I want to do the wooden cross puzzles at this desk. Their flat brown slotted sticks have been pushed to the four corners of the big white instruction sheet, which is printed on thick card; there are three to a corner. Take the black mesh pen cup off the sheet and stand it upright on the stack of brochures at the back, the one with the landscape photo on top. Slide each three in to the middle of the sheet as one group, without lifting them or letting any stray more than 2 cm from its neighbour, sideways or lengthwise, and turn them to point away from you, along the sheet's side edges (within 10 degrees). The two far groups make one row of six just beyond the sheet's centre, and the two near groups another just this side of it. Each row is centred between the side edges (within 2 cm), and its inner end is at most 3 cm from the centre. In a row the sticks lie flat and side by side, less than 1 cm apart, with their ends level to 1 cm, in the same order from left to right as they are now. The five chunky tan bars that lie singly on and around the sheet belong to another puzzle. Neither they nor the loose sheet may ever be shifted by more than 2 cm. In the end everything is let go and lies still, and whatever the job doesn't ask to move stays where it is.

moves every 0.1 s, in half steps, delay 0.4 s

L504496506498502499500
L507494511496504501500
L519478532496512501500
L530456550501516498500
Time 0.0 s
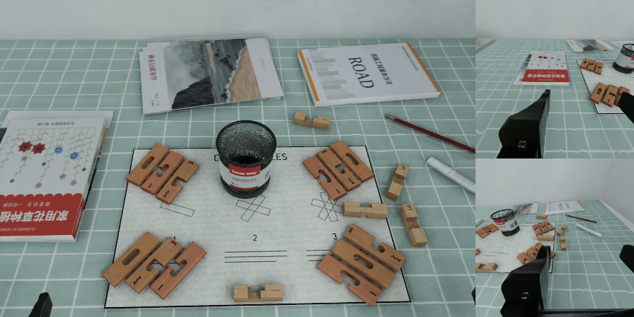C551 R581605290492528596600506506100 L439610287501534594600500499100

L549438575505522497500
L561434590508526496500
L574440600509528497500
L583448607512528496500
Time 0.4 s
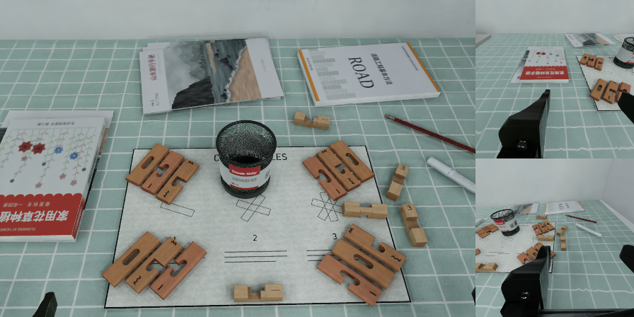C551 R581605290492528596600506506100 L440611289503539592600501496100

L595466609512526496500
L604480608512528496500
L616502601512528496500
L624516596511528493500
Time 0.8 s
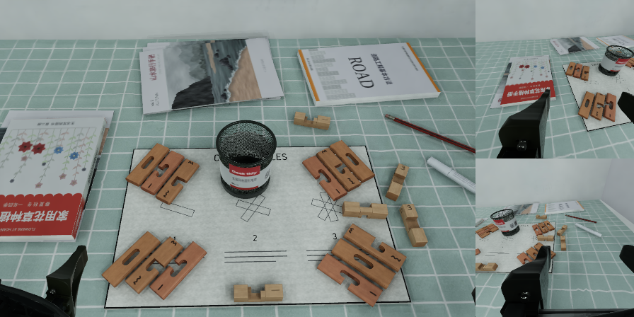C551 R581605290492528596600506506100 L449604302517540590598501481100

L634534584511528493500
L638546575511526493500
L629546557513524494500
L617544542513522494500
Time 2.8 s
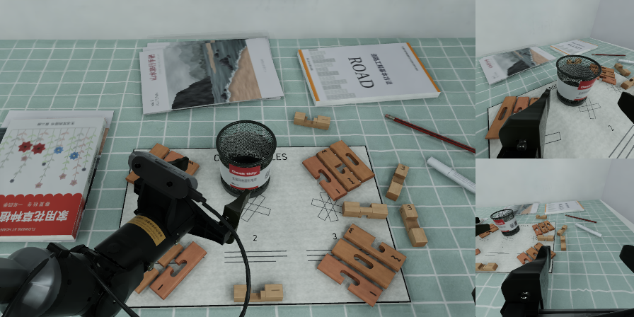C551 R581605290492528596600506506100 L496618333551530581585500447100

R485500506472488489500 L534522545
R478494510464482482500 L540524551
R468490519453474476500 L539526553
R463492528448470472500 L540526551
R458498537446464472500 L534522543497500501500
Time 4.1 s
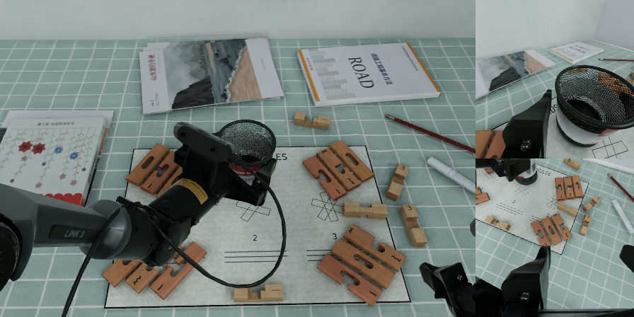C551 R566608302479583551588494547100 L508623351551528581585500447093

R445570526459458491500 L502482494497500501495
R459550516470470494500 L502460494497500501506
R470532509480478498500 L502438494
R482514503489488501500 L503432497
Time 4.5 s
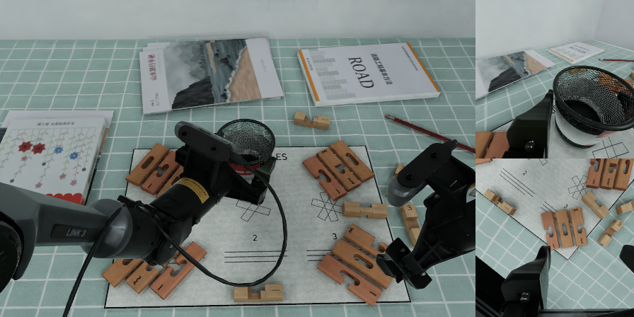C551 R557619309479595522575501567100 L508623351551528581584500446091

R489504501495494503500 L503438499
R494500498 L503460499
R494500498 L501478496
R494500498 L501486496
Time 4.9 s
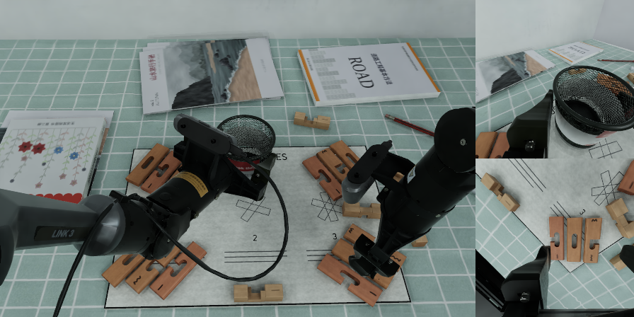C551 R551627312480598504563509577100 L508619350551530580584500446091

R494500498 L503486497
L503486497
L503486497
L503486499
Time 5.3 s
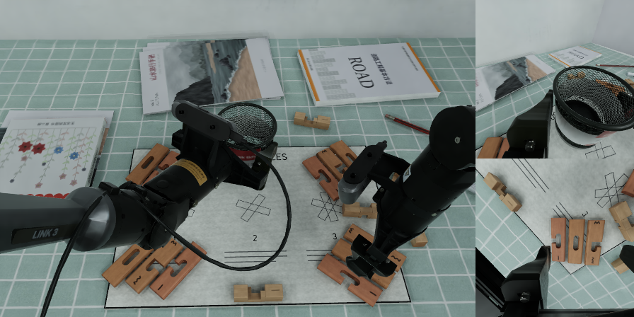C551 R550627312480598503562510578100 L508614350551530581584500446091

L501490498
L500496500
hold
hold
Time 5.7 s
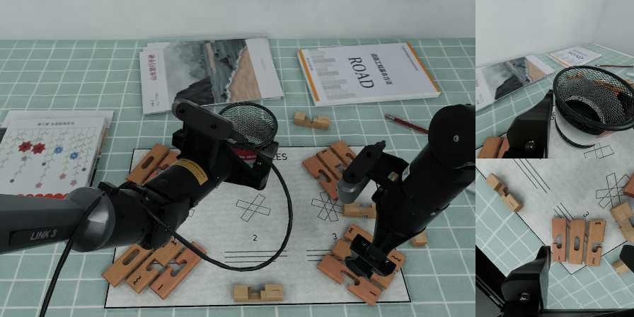C551 R550627312479598502562511578100 L508613350551530581584500446091

hold
R501514498498498499500 L499502515497498501500
R499526496 L498506527
R499540496 L491506565497492503500
R501548496 L481510595497486503500
R501544498 L466510630496480505500
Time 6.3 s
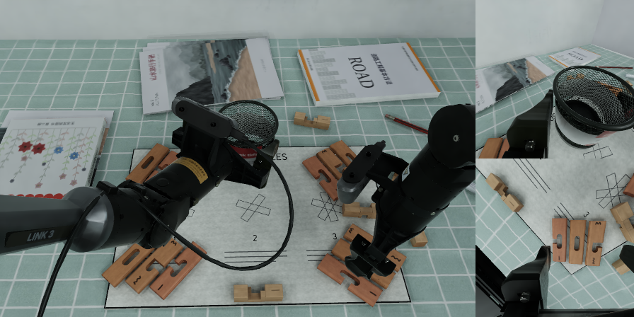C551 R550627312479598502562512578100 L508612350551529581584500446091

R501536498 L454506647497478503500
R501522498 L441506653497476503500
R503514499 L431508652497476501500
R503508499 L418512646496476501500
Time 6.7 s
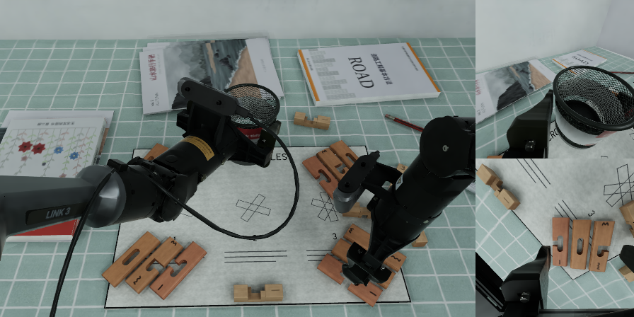C551 R549633311479598500561513578100 L509611361548529583586500450091

R503508497 L410516641496476501500
R503506497 L407524623497478501500
R503506497 L408530609497480501500
R498504493 L427538575498486499500
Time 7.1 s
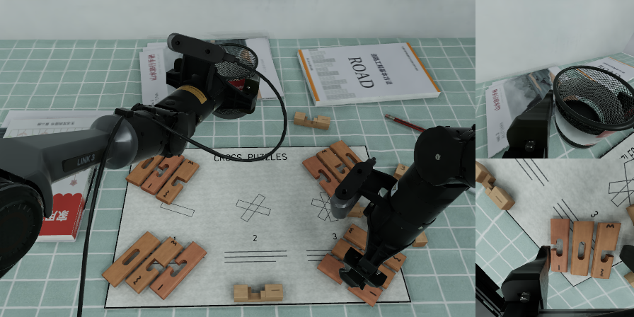C551 R549636312479598500561513579100 L501610386537529588592501461091

R495502490 L448544550498490499500
R492502491503500499500 L471542524
R494500494 L486536510
R497498497508502494500 L492526506
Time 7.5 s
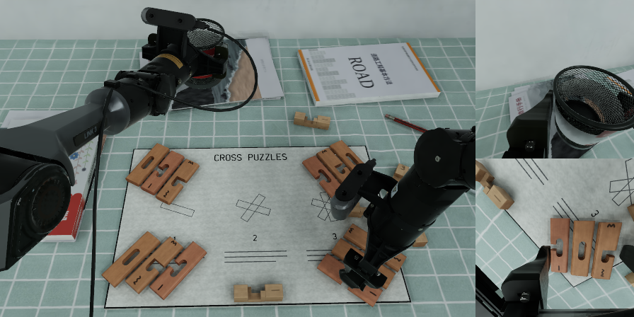C551 R549636311479598500561512578100 L487612406526529592596501473091

R499498496511502491500 L492518506
R503500497512502489500 L492510506
R504498499514502488500 L490504505
R505496504514502490500 L490498505506498500514
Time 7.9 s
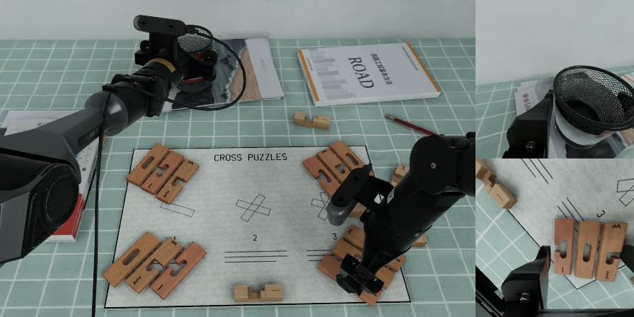C551 R548637310479598501560512579100 L483619410523531592597499476091

R505496504511502491500 L490496505506498500509
R504494506508500494495 L488490498506498500506
R503494505505500497495 L486488491
R503494505504500499492 L481480468
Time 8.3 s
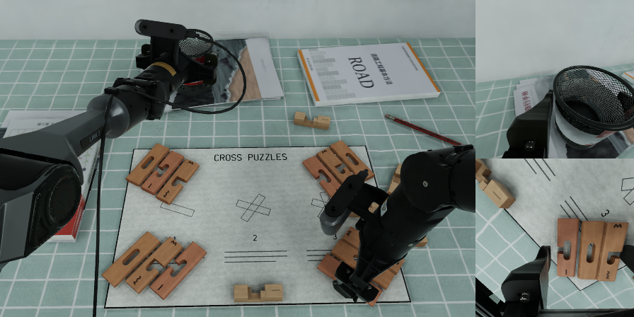C551 R548638309485599506561504579100 L483620410523531592597500476092

R503494505504500499492 L475476448
R503496503503500499492 L467486426492500504500
R501500503502500501493 L464498412483500507500
R500500500500500500495 L463532414464500513500
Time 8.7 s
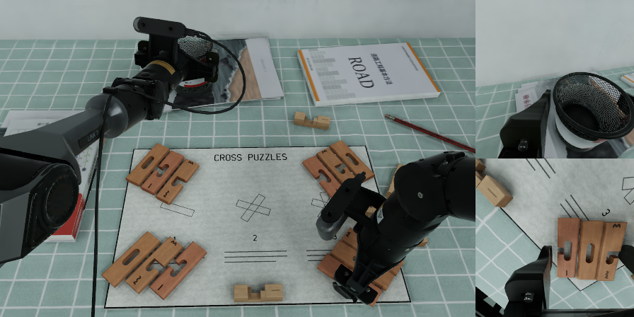C551 R548638309488599509561501579093 L482617409523529593597500476099

L464560419449502519500
L467580422438506524500
L467588420433506524500
R500500500500500500507 L473580415432510522500
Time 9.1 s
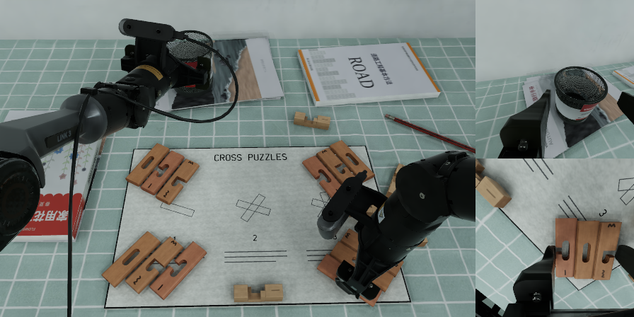C551 R548638310488599510561499579086 L479613396523535591597501475099

L476568414433510518500
L478550413437514519500
L481538412438514515500
L482528406439516514500
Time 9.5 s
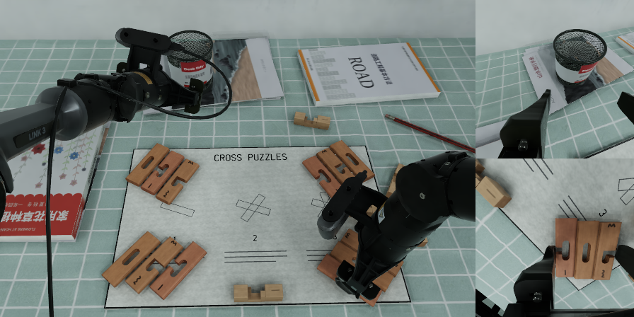C551 R548638310488599510561499579086 L475621384521562576596504471099

L482520401437518511500
L483510404442518509500
L484504408447518508500
L485504430460512506500
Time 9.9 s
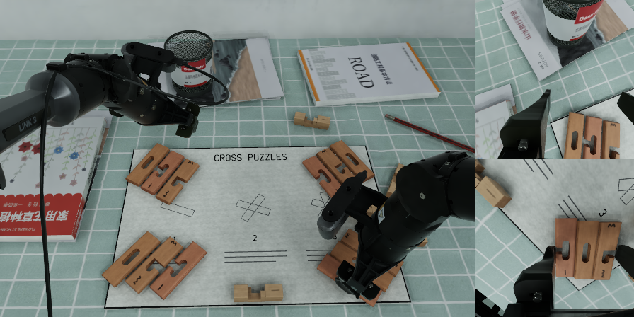C551 R548638310488599510561499579086 L474627371519585549593501462099

L488504448469508505500
L489508469480504502500
L489510482487502502500
L489516488491500501500
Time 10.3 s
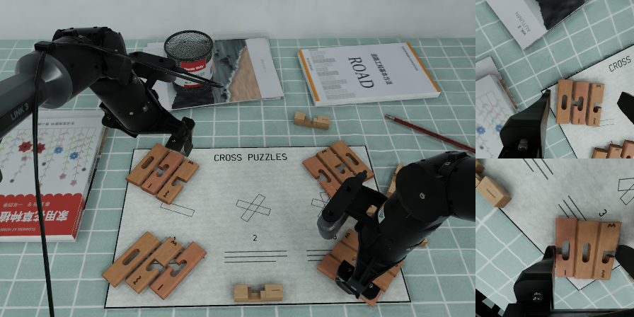C551 R548638310488599510561499579086 L472626357519596522588493453099

L490516491493498502500
L490516491493498502500
L490516491493498502500
L490516491493498502500
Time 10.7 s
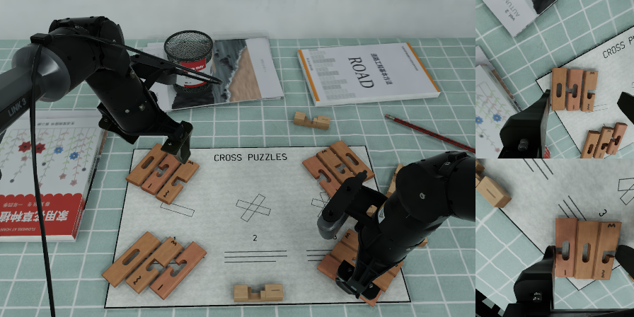C551 R548638310488599510561499579086 L472624353519597514587490451099

L492514491494500500500
L496512494
L499508496
hold
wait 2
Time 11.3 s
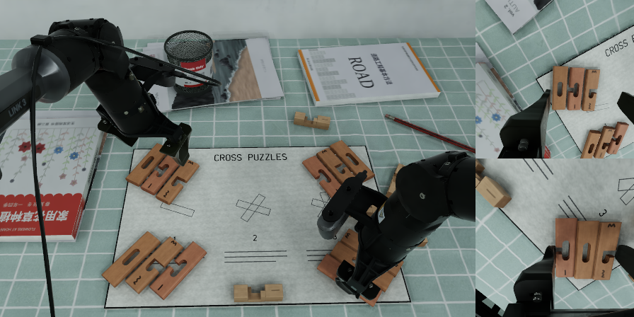C551 R548638310488599510561499579086 L471625352518598512587490452099

hold
R496502501500506500500 L501516498495500503500
R493502502500510500500 L501532496492502506500
R482502505500524500500 L501544496492500504500
R472504508500536500500 L503542503
R459504516500550500500 L503534505
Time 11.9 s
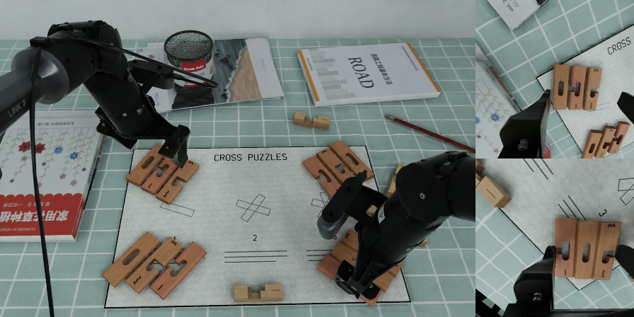C551 R548638310488599510562499579086 L471627352518598511587489452099

R453506522500560500500 L502528507
R444508528498568499500 L503516509506500502500
R443510532498570499500 L503508509506502500500
R436510529496570499500 L503502509506502500500
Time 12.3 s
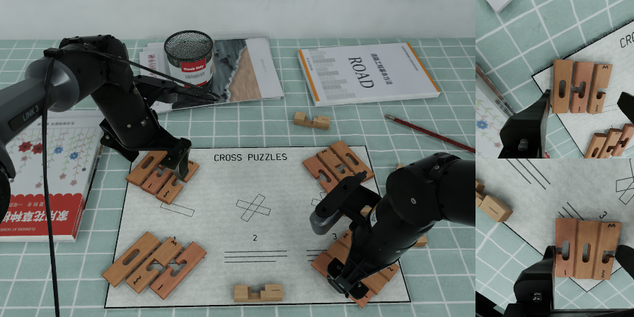C551 R545638310490599512572499569086 L471633350517598505587487452099

R428510527496568499500 L503500509506502502500
R430508515496556499500 L503498509
R436508502498546499500 L503498509
R455508496498530499500 L506498506
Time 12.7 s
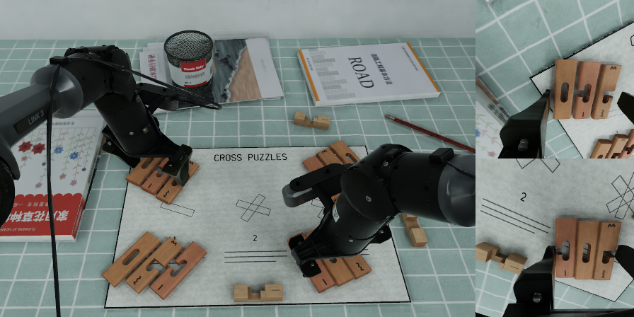C551 R536638315495599516592499539086 L471636350517598505587487452099

R468506494498520499500 L510498501
R485502495497512497500 L509500499
R492498498497506497500 L507500498503500503500
R498494499497502497514 L504500499506498508500
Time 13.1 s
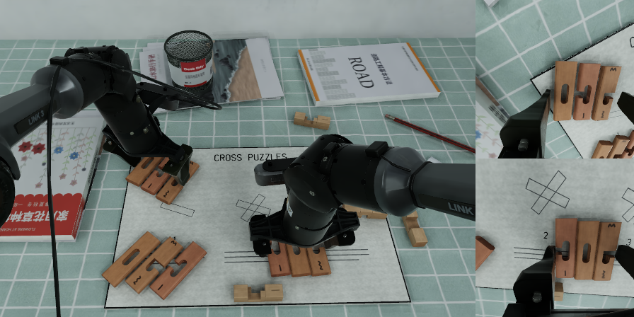C551 R524638317499598517599499510086 L471636351517598506587488452099

R500490500499500497514 L503500499507498511500
R500478500498500499509 L503500499508498513500
R500468500 L503500499510498516500
R508454520500498500500 L501498498508498513500
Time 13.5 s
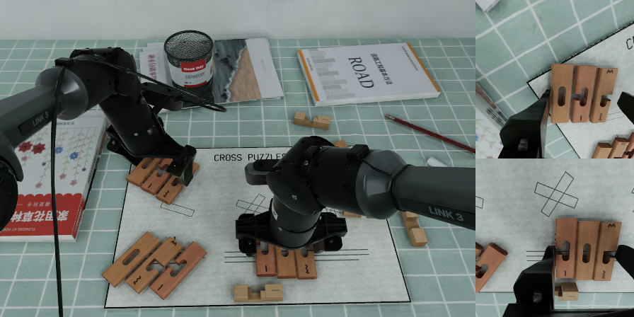C551 R521638317500599517600499504089 L472636351516598507587489451099

R518448535498494499500 L500496500507500511500
R530452556495486503500 L499494502504500506495
R539460567493482502500 L497494501503500503495
R547474576492474506500 L499494502502498501492
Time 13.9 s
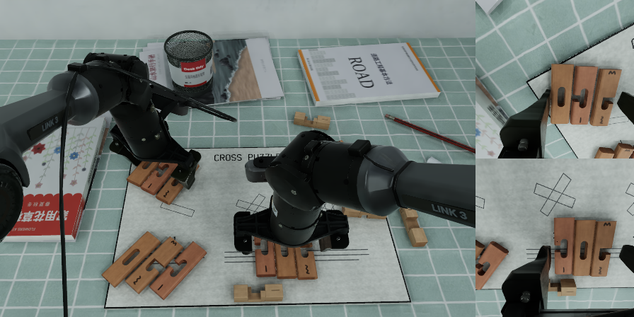C551 R522635317501599516600498504099 L473637350509599511587498451099

R548488577492470506500 L499494502502498501492
R555498577493466508500 L500496500502498501492
R557502578495464509500 L500498500502500501493
R559502578498464512500 L500498500502500501495
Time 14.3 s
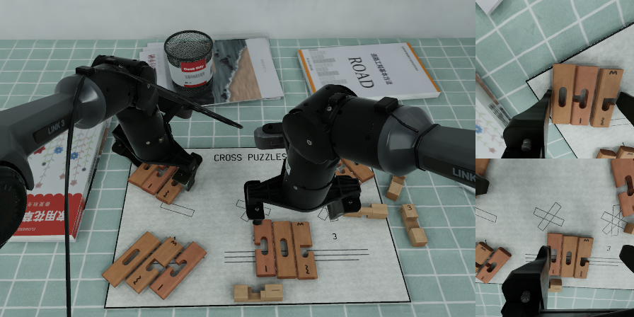C551 R526627326499599516599500511099 L473638350506599512587501451094

R561504577500464513500
R559504570503466511500
R555504562505468510500 L499500502500500500506
R540500545503474509500
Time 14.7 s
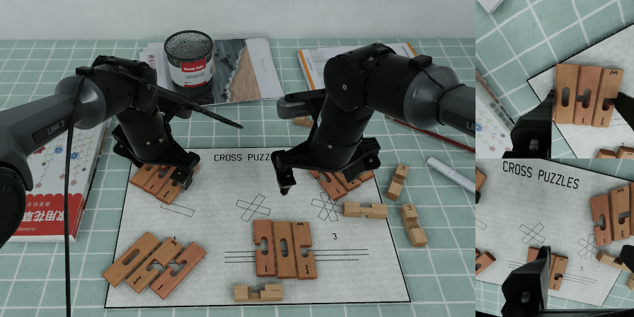C551 R535627340492599512596505528099 L473638350505599513587502451086

R528498530502482507500
R512498514501490504500
R504500506499494504500
hold
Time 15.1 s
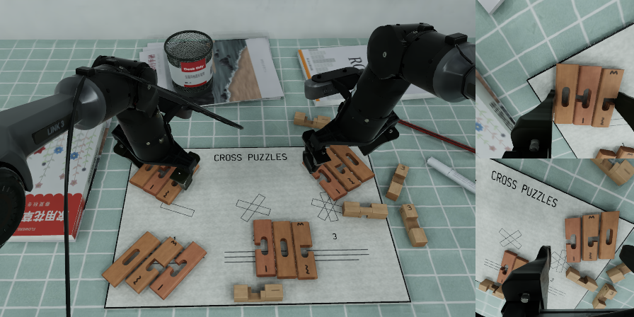C551 R545627351484598512589509545099 L473638350505599513587502452086

hold
hold
hold
hold
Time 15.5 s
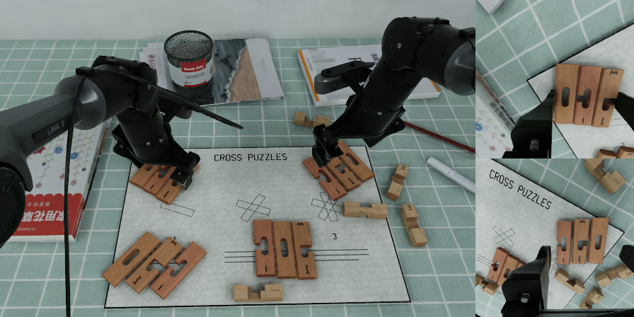C551 R547627354481597512586510550099 L473638350505599513587502452086

hold
hold
hold
hold
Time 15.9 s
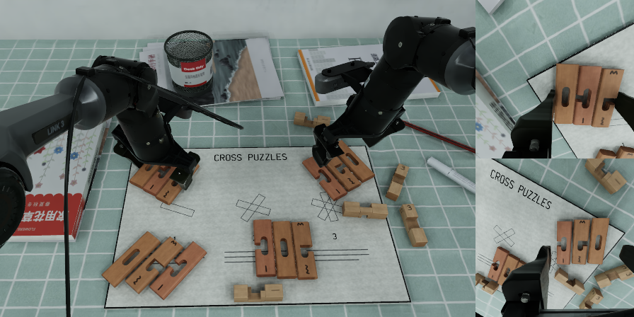C551 R547627354480597512586511550099 L473638350505599513587502452086

hold
R502514501497500497500 L507502498500496500500
R504528501493500496500 L512502496500492500500
R504540501493502496500 L532504492498482499500
R504546501 L551504487498476499500
R504538501 L571506483499464497500
